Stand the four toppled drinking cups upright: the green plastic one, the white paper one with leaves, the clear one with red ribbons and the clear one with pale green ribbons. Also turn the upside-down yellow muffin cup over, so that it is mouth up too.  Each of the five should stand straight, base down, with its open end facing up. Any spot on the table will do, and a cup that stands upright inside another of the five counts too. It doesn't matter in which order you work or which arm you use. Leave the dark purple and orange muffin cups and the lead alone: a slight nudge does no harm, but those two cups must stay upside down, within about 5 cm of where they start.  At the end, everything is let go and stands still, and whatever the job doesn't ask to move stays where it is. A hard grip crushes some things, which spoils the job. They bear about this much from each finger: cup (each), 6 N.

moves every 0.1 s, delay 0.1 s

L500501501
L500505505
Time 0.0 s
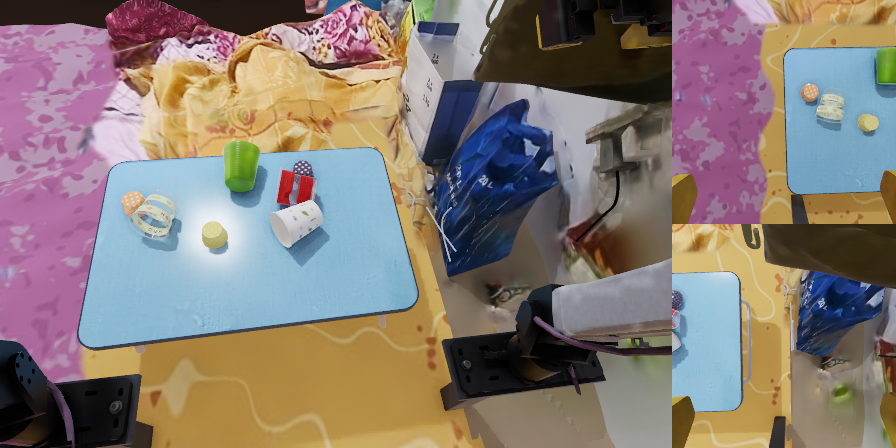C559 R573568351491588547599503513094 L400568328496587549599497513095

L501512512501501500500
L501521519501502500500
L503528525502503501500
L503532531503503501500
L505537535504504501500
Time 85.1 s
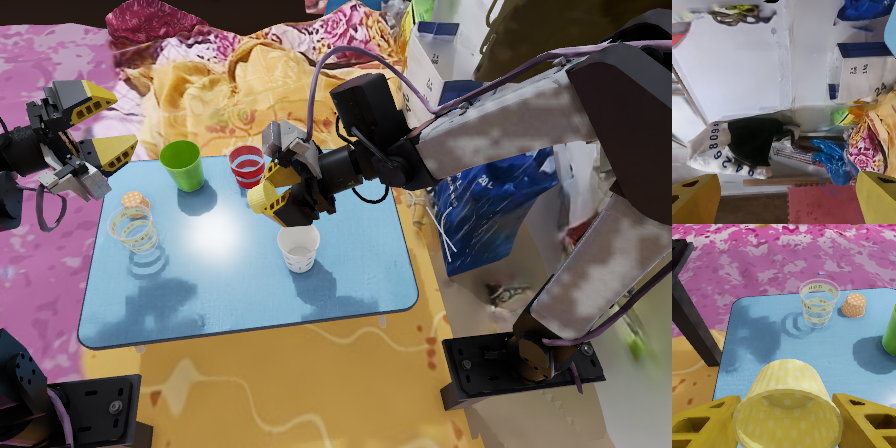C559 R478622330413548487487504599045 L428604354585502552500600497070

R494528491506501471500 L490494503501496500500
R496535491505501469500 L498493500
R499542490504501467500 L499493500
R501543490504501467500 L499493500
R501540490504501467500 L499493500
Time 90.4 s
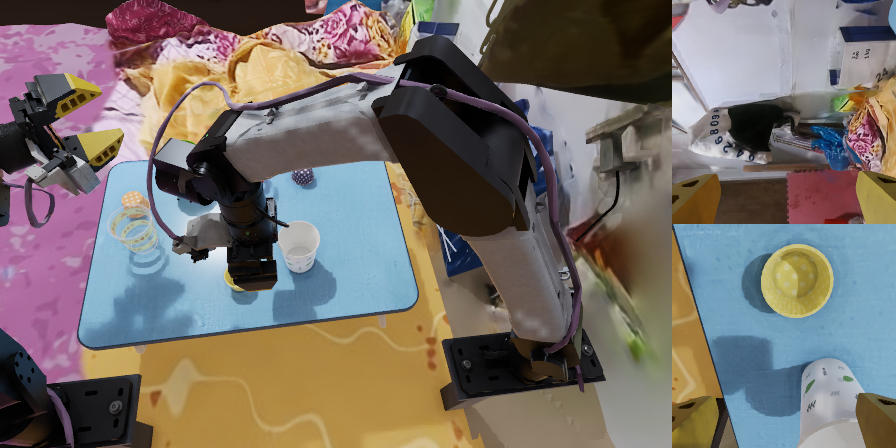C559 R483645320505600498490502599070 L425602355583501555500600498070

R518482506501498504500
R516484506501498504500
R520485505501498503500
R515483506502498504500
R511484506502498504500
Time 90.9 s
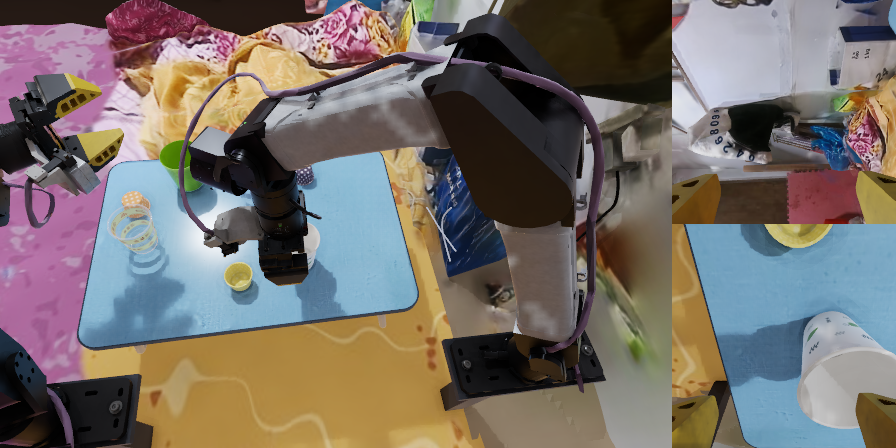C559 R491642321506600498489503599070 L425602355583501555500600498070

R509486506502498504500
R508487505501498504500
R508488505501498503500
R508488505501498504500
R508488504502498504500
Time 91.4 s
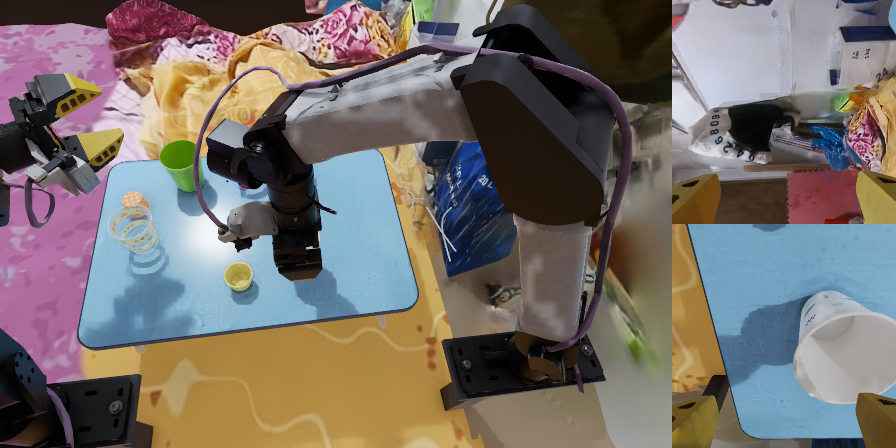C559 R495641322505600498489502599070 L425602355583501555500600498070

R506488503502499504500
R502488503502499504500
R499489504502499504500
R499490504501499503500
R500491504501499503500
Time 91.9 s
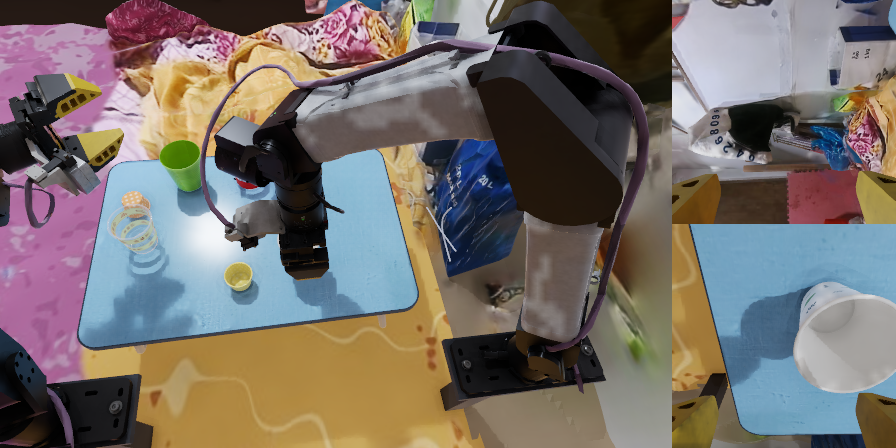C559 R496640322505600499489502599070 L425602355583501555500600498070

R500491503501499503500
R500491503
R499494501
R500498500
hold
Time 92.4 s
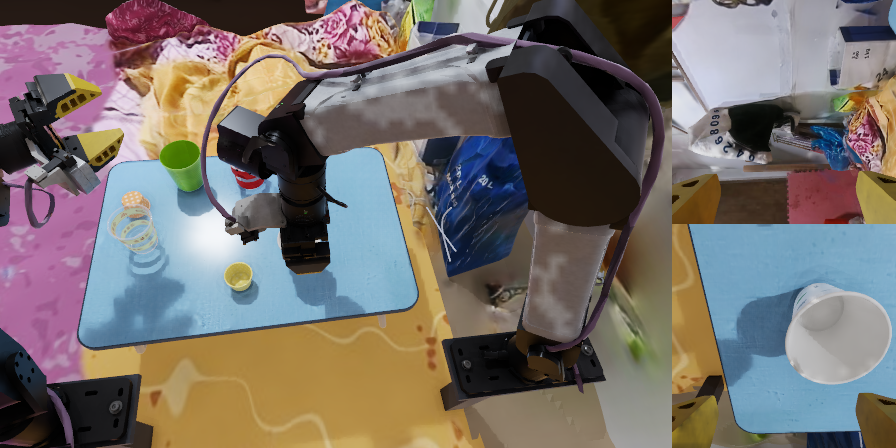C559 R496638323502600500488500599070 L425602355583501555500600498070

hold
hold
hold
hold
hold
